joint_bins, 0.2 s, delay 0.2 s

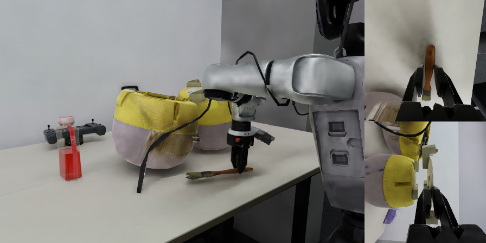R joints -55 -105 63 -18 -18 -18 -32, 311 -143 248, 69 72 0, -19 19 96, 4. L joints -95 32 -94 -12 -25 61 -54, 244 42 28, -1 5 -100, -92 38 3, 18. Camera -239 652 319, 74 -64 -21, -65 -76 0

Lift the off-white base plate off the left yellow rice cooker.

128 128 128 128 128 128 128 0 132 126 125 134 131 123 130 0
